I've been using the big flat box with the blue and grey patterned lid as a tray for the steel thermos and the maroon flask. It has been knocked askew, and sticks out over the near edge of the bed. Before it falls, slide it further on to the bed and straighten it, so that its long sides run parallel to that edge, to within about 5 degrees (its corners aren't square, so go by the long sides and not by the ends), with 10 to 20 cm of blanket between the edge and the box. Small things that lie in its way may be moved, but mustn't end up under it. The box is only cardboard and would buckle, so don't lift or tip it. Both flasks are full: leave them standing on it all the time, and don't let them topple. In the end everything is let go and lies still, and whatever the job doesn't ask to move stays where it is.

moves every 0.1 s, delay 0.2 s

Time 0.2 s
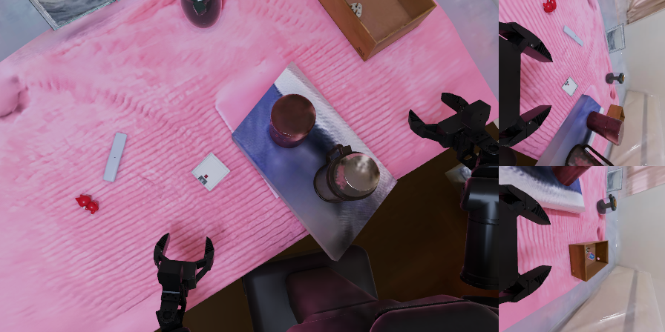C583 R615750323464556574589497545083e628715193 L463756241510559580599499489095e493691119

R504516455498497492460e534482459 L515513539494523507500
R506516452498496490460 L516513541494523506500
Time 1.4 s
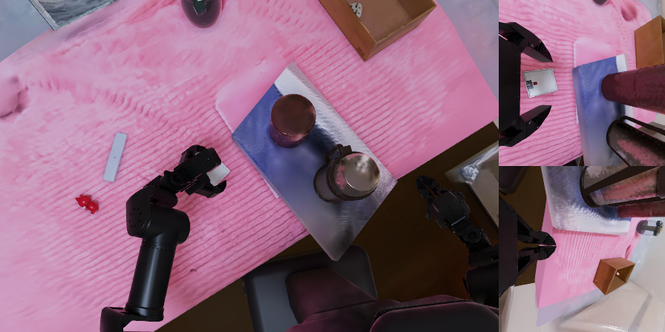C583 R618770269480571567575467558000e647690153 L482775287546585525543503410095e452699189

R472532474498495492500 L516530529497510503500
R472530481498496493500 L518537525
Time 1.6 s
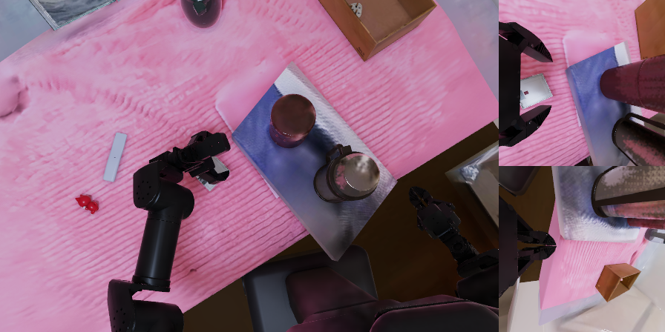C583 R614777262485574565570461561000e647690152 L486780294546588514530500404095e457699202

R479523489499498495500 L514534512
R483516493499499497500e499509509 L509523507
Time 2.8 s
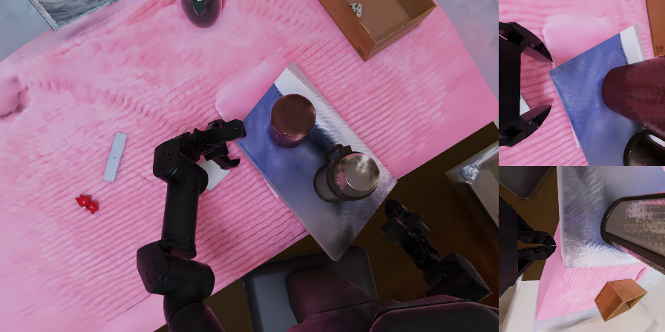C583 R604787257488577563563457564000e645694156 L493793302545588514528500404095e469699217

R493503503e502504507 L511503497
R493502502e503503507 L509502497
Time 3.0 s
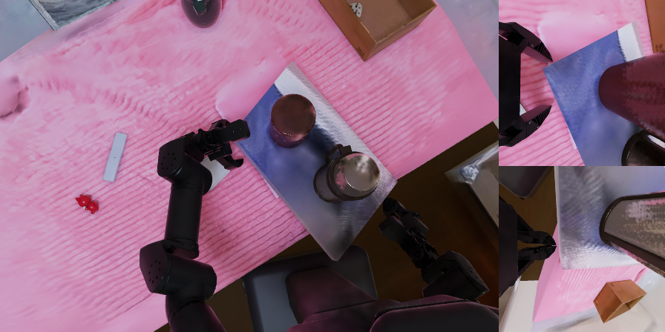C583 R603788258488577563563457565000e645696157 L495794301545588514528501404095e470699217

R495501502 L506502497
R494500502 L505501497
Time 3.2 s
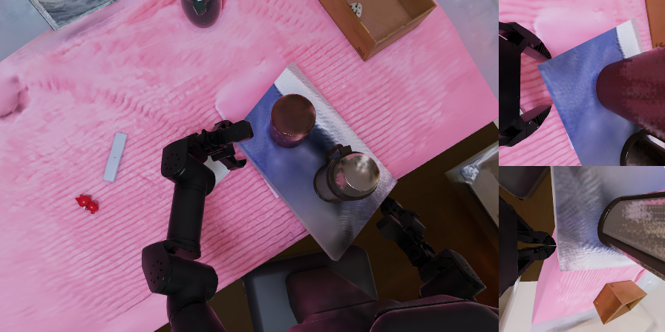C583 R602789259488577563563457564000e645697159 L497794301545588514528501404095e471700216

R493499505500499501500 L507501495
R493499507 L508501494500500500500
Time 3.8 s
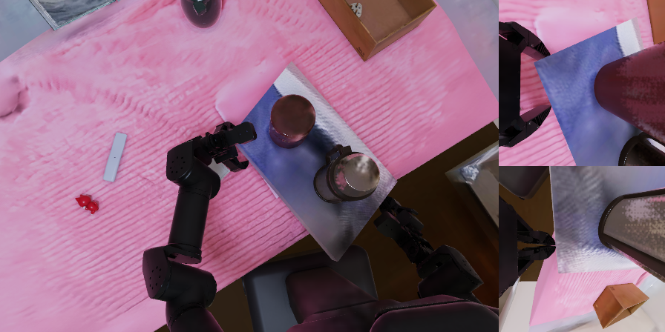C583 R602791260488578561561458567000e646698162 L498794300543589516532501405095e469702212

R506491538503492502500 L522500477499495496500
R504491541503490502500 L523499474499494496500
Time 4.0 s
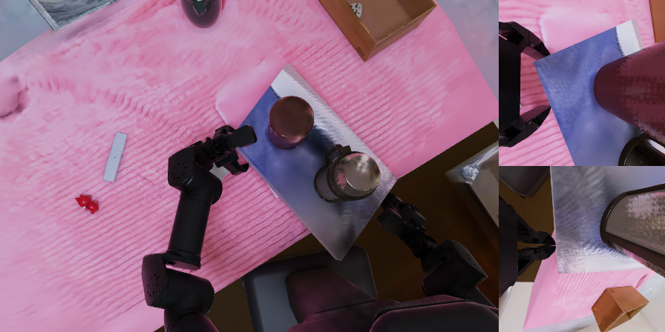C583 R605792265485579559558458570000e650698166 L498795297541589519537502407095e468704207

R501490542504490502500 L524499472500494496500
R495490546503487504500e516504536 L525499472500494496500
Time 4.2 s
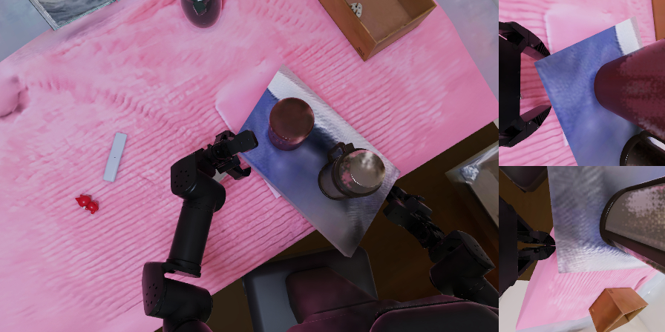C583 R608792269483579559555458572000e652699169 L498795294541589521542502409095e467706203

R497486553505487504500 L528499470500495495500
R500500500500500500500 L500500500500500500500
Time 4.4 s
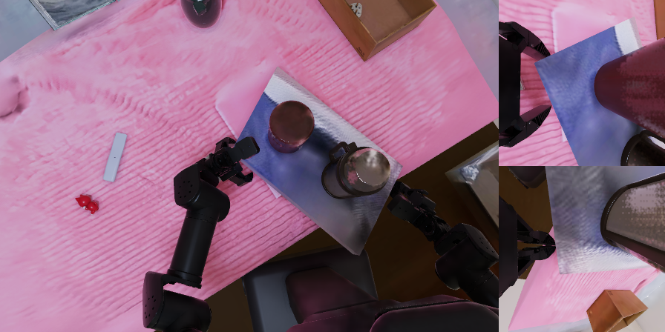C583 R610793272481580556551459576000e655698173 L499795290539589524548503412095e467708196

R500500500500500500500 L500500500500500500500
R501498505
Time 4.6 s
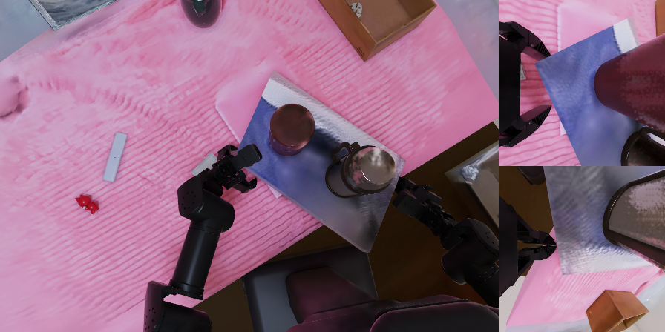C583 R614794273481581555548459577000e657698175 L501795286539588526550503414095e466709192

R500498503 L505501493
R499498502
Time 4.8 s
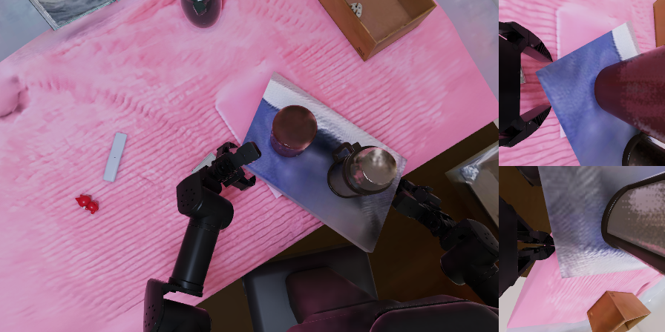C583 R614794273482581555548459577000e656698175 L501794288539588526551504414095e467709193

R499498502
R499498502
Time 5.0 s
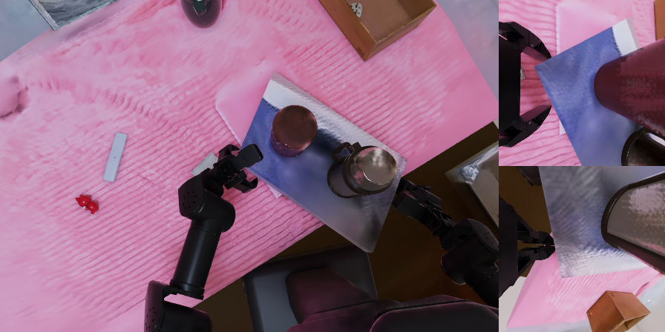C583 R614794273482581555548459577000e657698175 L502794287539588526551503414095e467709192

R499498502
R499498502
R499498502
R499499501
R503495499 L498501500
R507492498 L496501501
R507489498503499504500 L495501498499503498500
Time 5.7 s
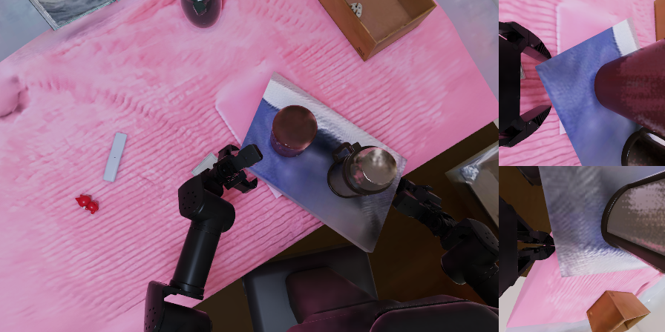C583 R614793273481581555548458577000e657698175 L501794286539588526551503414095e467709191

R506487499506498507500 L495500495498507496500
R506492499504499503500 L494500497499505498500
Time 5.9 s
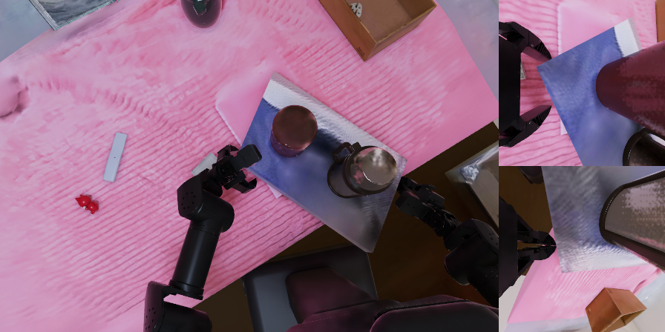C583 R614790274479580557548458577000e658696174 L501795286540588525550502414095e466709192

R504498498 L497500500
R501500498
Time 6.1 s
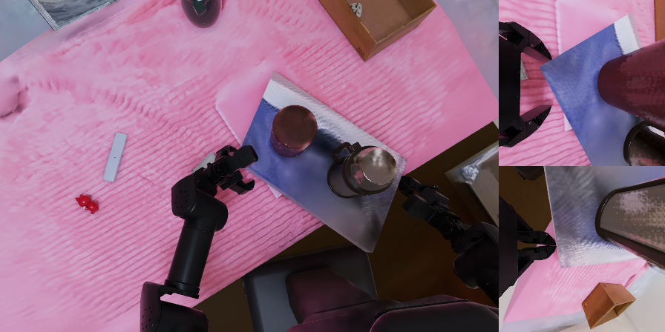C583 R615787274475576560549456575000e660694172 L499795285543587522546500411095e465708192

R501502497
R502503496
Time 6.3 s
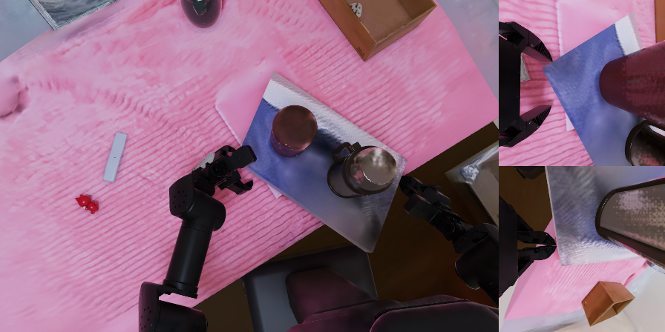C583 R615786275475575561549456575000e660694172 L499795285543587522546500411095e464707192

R502503496
R502503496
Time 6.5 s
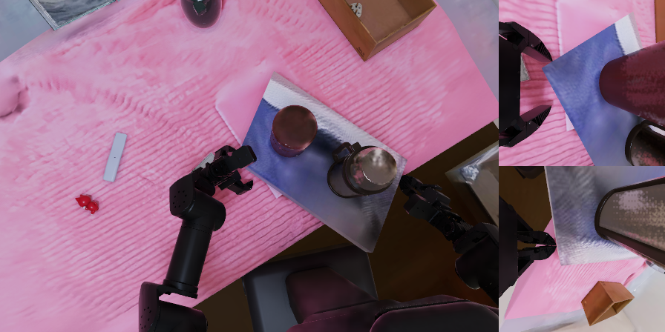C583 R615786275475575561549456575000e660693172 L499795285543587522546500411095e464707192

R502503496
R501503497
R501502498
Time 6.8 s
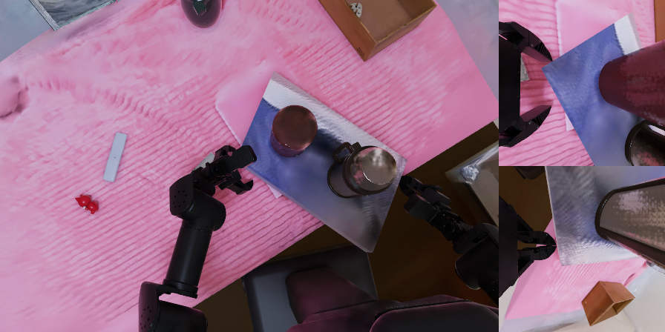C583 R615786274475576560549456575000e660693172 L499795285543587522546500411095e464707193

hold
hold
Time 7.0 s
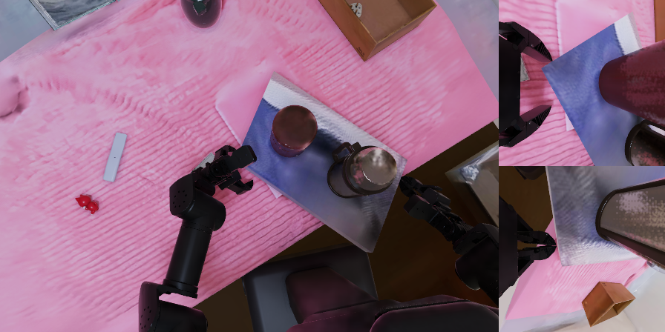C583 R615787274475576560549456575000e660693172 L499795285543587522546500411095e464707193

R499501500499500500500 L501500500
R496502500 L504500500
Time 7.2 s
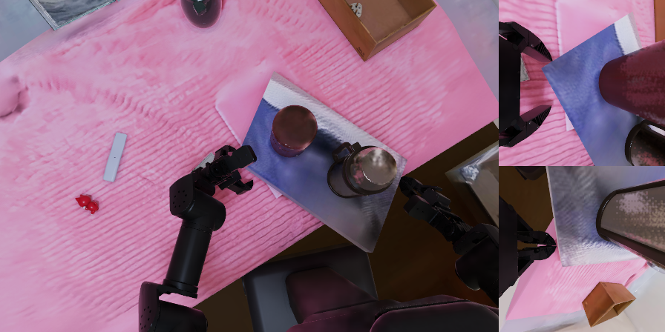C583 R615787274475576560549456575000e660693172 L499795285543587522546500411095e464707193

R493500501 L507500499
R492498501 L508499499
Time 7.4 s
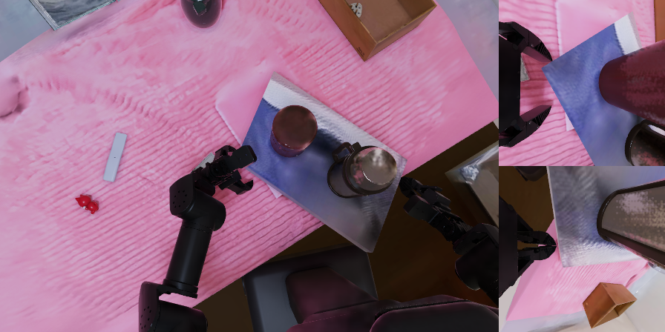C583 R615787274475577559549457576000e660693172 L499795285543587522546500411095e465708193

R492496502 L506500499
R492496502 L506500499
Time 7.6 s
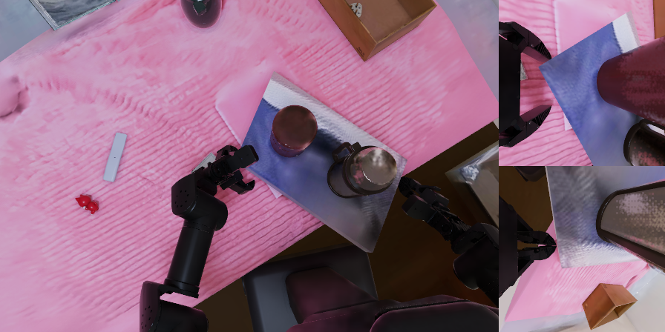C583 R614787274476577559549457576000e660694172 L501794285543587522546500411095e465708193

R492496502 L508500498
R490495502 L509500498
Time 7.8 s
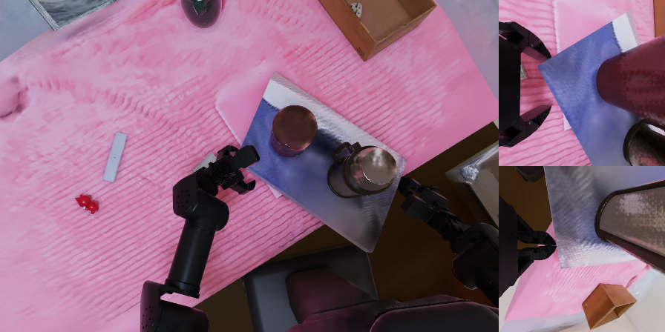C583 R614787274476577559549457576000e660694172 L501794285543588522546500411095e465708192

R488496502 L510500498
R486496502 L511500498
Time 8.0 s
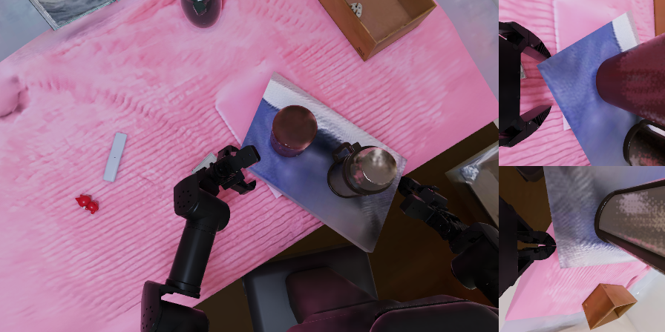C583 R614787274477577559549457576000e659694172 L501794285542588523546500411095e465708192

R487496502 L510499498
R487496502 L511499498
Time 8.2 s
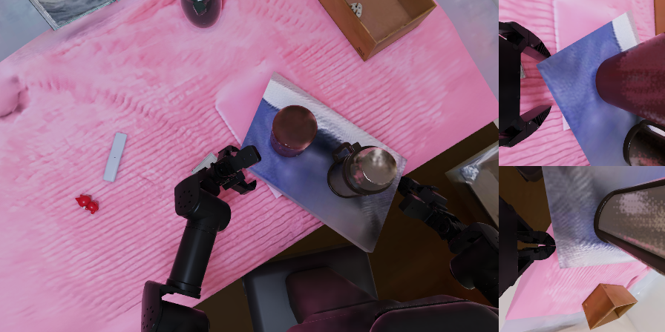C583 R613787274478578559548456576000e659695172 L501794285542588523547501412095e466708192

R486496502 L513499498
R486496502500499503500 L514499498
